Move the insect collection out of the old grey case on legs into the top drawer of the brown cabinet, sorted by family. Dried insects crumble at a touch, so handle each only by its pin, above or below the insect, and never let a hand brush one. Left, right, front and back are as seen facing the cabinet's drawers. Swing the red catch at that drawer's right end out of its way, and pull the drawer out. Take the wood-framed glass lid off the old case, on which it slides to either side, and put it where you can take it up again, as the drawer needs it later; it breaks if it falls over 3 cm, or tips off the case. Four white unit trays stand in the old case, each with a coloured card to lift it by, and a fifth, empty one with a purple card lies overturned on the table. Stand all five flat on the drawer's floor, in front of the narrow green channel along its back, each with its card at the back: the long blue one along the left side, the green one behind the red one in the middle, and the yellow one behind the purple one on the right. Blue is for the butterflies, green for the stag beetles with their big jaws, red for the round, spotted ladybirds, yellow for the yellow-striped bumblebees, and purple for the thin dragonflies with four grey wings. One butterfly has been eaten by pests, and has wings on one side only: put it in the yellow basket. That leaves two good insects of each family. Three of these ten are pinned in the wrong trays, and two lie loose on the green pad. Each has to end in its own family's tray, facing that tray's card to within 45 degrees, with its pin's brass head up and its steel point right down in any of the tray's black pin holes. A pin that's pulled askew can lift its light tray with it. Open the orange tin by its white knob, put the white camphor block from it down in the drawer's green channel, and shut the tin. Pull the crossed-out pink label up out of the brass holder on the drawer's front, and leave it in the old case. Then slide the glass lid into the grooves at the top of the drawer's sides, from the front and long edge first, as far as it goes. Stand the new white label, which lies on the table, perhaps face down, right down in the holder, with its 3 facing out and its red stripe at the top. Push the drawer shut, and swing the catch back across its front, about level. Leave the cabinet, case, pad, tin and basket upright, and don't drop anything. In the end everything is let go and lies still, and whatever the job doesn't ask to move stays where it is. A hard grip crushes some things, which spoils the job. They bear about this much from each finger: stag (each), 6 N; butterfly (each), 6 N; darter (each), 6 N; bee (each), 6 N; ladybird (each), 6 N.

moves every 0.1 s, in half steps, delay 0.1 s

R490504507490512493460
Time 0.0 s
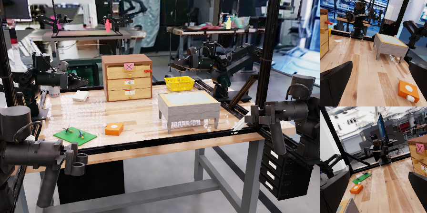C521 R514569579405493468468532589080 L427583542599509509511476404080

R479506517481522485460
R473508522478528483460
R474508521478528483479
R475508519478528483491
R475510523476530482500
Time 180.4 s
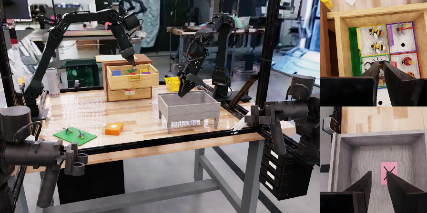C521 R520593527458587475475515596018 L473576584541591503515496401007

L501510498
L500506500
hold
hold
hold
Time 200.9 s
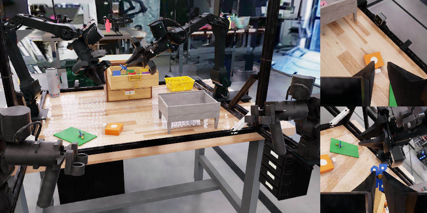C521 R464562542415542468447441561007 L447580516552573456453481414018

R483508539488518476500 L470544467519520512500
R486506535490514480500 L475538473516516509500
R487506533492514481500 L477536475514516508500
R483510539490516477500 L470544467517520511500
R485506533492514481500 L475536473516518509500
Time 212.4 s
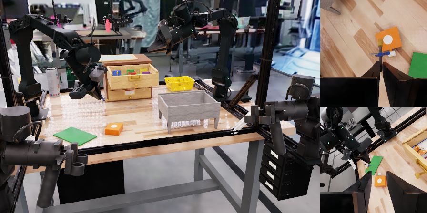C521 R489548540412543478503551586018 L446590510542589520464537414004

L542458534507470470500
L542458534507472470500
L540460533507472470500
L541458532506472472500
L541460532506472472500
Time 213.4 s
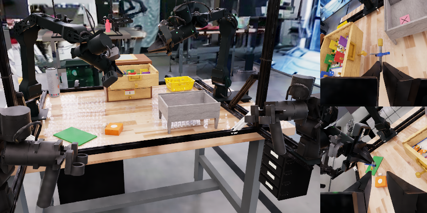C521 R489549540413543478503551586018 L466570526561558554527549417004

L525474519503482482500
L519480517504486485500
L522476517505484484500
L523474520506482482500
L514484511503490490500
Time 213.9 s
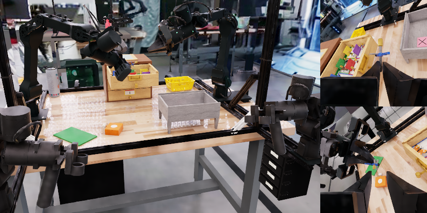C521 R489549540413543478503551586018 L473563531560545566548546426004

L510490510503492492500
L512488511502492491500
L513488510502490491500
L511488508502492491500
L507492508502494494500
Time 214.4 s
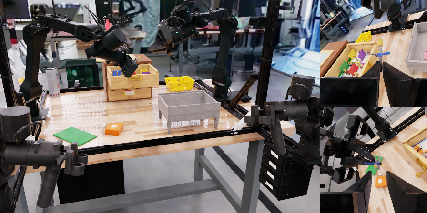C521 R489549540413543478503551586018 L476559534558539572557543431004

L505494506502496497500
L506494505501496496500
L506492505501496496500
L506492505501494496500
L504496505
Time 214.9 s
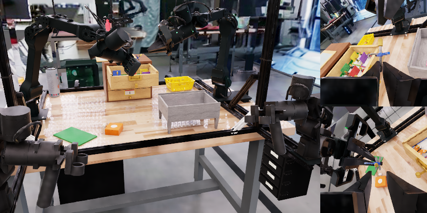C521 R489549540413543478503551586018 L478557535556536575562542434004

hold
hold
hold
hold
R487502498499498502500
R476504495
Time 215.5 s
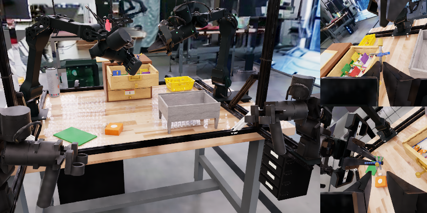C521 R488549540412543478503551586018 L478557536556535575563541434004

R481504495499498502500
R486504495
R485506496
R484508498
R490502497
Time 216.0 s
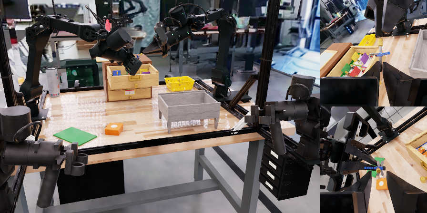C521 R484550539413542476502552586018 L478557536556535575563541434004

R492500497
R492502497
R492504497
R490504497
R490504497
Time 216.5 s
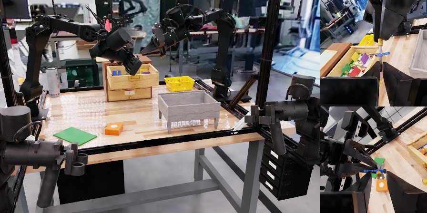C521 R482551538413542476502552586018 L478557536556535575563541434004

R494500498
R498500499500500500490
R498498499500500500490
R499500502500500500493
R500500500
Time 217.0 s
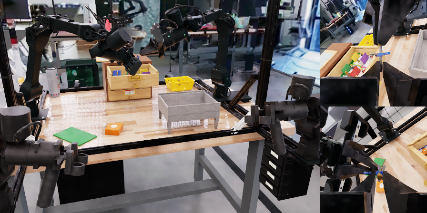C521 R481552538413542476502552585007 L478557536556535575563541434004

hold
hold
hold
R500500500500500500509
hold
hold
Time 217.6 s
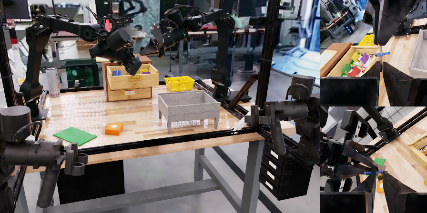C521 R481552538412542476501552585007 L478557536556535575563541434004

hold
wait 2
L500500500500500500514
L501500498500500500514
L500500500500500500510
hold
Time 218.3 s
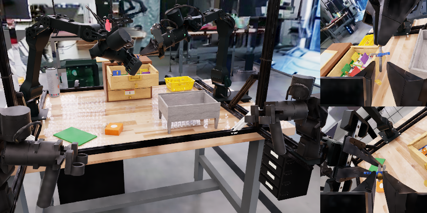C521 R481552538413542476501552585007 L478557536555535575563541434017

hold
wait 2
L485490476
L471480455
L459478468504506501500
L456484494509508504500
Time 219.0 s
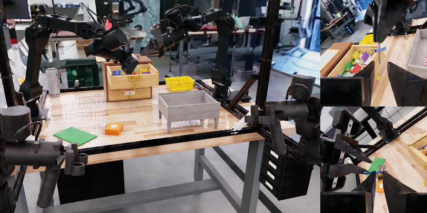C521 R481552538413542476501552585007 L474555531556535575563542434018

R499508512506494492500 L458492528514512508512
R499514524514488485500 L458498548516516509512
R501514528515486484500 L462502559517516511508
R501512528515488484500 L459506557517516511500
R501512528515488484500 L459508557517516511500
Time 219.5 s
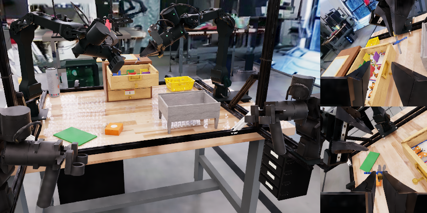C521 R481554542419552474500545589007 L464553539563530572551554433029

R502512527516486482500 L458508558517516511500
R503516530516486482500 L458508558520516510500
R501514531516486482500 L458506558520518507500
R501514528515488484500 L463506552518516506500
R501514528516488482500 L462506554521516506500
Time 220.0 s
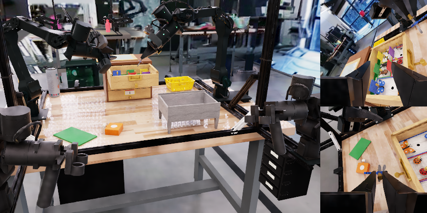C521 R481558550432568473496533594007 L454555554570525567537568436030

R501516531517486481500 L459508557522518507500
R501514528515488484500 L464508551521516506500
R501512528515488484500 L465510546519516505500
R503516530517486481500 L458510551522516504500
R501514531515488484500 L464510548521516506500
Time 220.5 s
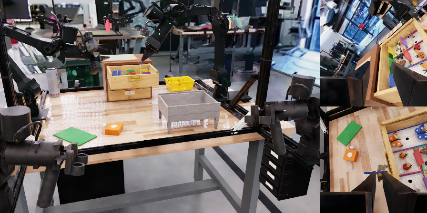C521 R481562557446581477490520597007 L444557567578517560525579444030

R501512528515488484500 L463512545521516506500
R501512531516488482500 L457514550524516505500
R502512527515486484500 L460514545522514504500
R501514528516486482500 L460512543522516504500
R500516533517486481500 L455514546524516505500
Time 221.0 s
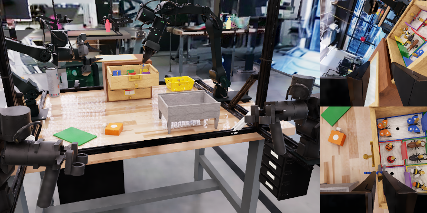C521 R481566564462591484481510598007 L435560579585511551515589456030

R501512528515488484500 L461514538521514506500
R501520526512490487500 L463516539522516507500
R500526520511492488500 L458516548525516507500
R501522516507494490500 L468512536522514504500
R500528507504496495500 L473516535521514506500
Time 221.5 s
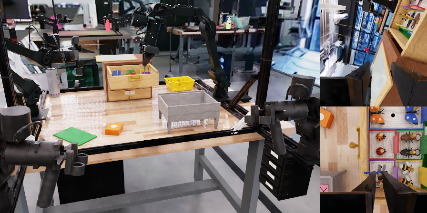C521 R481571570476597491473502596007 L425563589591505540506596473030

R499536502 L474524541521514506500
R498538499 L474522538521514506500
R498516499 L483518529516512505500
L487516527513508502500
L491516521510506503500
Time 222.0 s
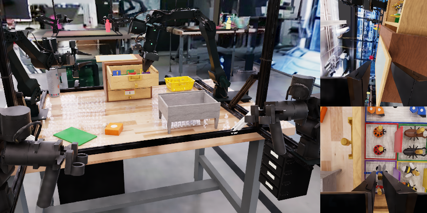C521 R481578571478597492471501596007 L419568598595503531501599487030

L492514517509504502500
L495510514506504502500
L494506511506504502500
L496506509504504501500
L497506508504502501500
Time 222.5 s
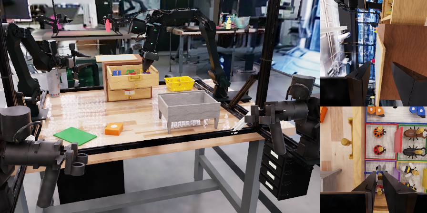C521 R481578571478597492471501596007 L417571602596503527499600494030

L497504508504502501500
L497506508504502501500
L497504508
L499502504
hold
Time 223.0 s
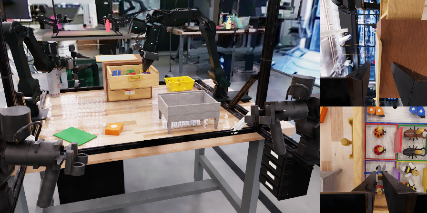C521 R481578571478597492471501596007 L417572603596502526498600497030

hold
hold
R500506500
R503512500500502503500
R502508501
R500504500
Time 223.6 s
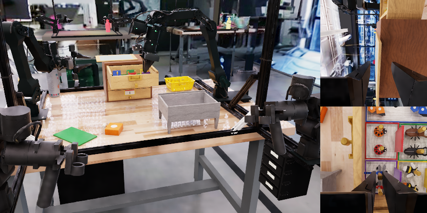C521 R481579571477597492472501596007 L417572603596502526498600497030

R500506500
R500510500
R500510500
R500510500
R500510500
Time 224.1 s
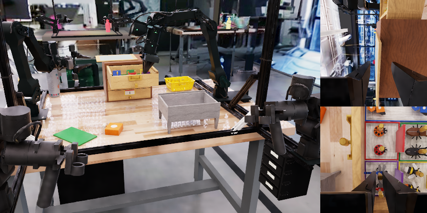C521 R481580571476597492472501596007 L417572603596502526498600497030

R500512500
R500506500
hold
hold
hold
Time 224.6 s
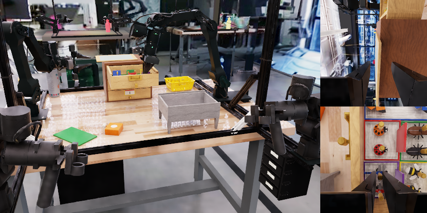C521 R481581571476597492472501596007 L417572603596502526498600497030

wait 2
R500506500 L519498505
R500508500 L537496511501502498500
R500506500500500500514 L545496514
R500502500501500498512 L540498513
R500500500500500500508 L539498512
L537498513
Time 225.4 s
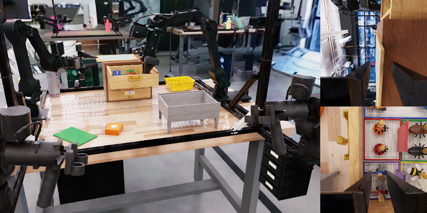C521 R481582571476597492472501596018 L426572605597502525499600497030

R502484501 L524496508502500501471
R503462500 L508498503500500500471
R514448511497500510500 L499498502500500500482
R526446522494500521500
R529450527492500527500
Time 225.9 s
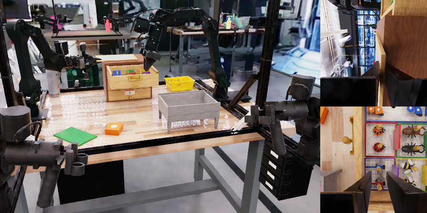C521 R483575572472596491472501596018 L429572607597502525498600497005

R527458523492500524500
R522466517494500518500
R513482510497500510500
R511484508498500509500
R511484508498500509500
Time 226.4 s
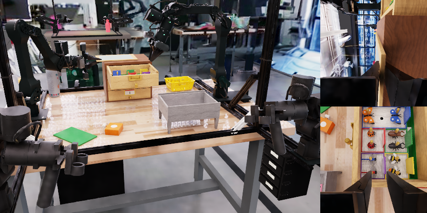C521 R489566577456589487472501596018 L429572607597503525498600497005

R510482510498500509500
R507486508497500508500
R508488506498500506500
R508492503498500506500
R506492505
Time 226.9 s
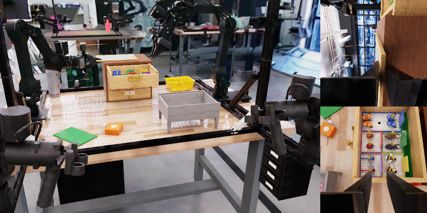C521 R491562579451586485472501596018 L429572607597503525498600497005

R504492505498500503500
R505492504498498503500
R505492504499500504500
R503498502
hold
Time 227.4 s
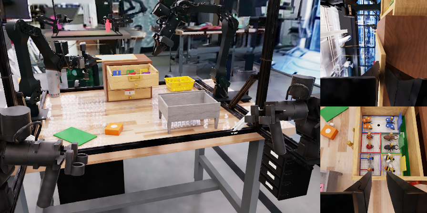C521 R492560580448584484472501596018 L429572607597502525498600497005

hold
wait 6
L504480488
L511460476
L522474454
L530492440
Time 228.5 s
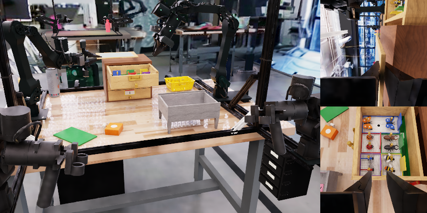C521 R492560580448584484472501596018 L431567603597502525498600497005

L532504431
L520502457
L519504459500498500496
L526502447
L534504433
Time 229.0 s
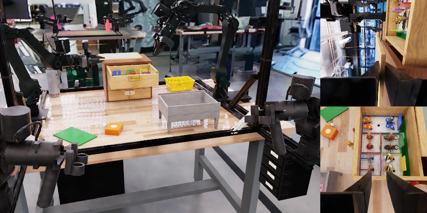C521 R492560580448584484472501596018 L437567589597502525498600497005

L519504459
L519502459
L525502444
L532504431
L517502461498498499496
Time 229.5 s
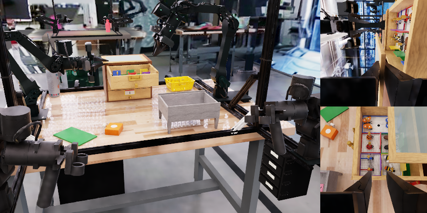C521 R492560580448584484472501596018 L444567575597503525498600498005

L519502462
L527502445
L532502431
L517504461
L519500462
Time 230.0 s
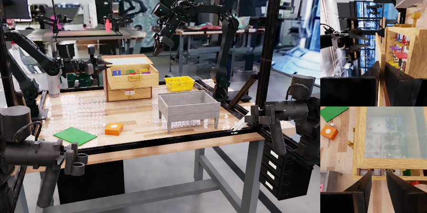C521 R492560580448584484472501596018 L450568562597503526498600498005

L526502447
L534502433
L520502460
L519500459
L522504444
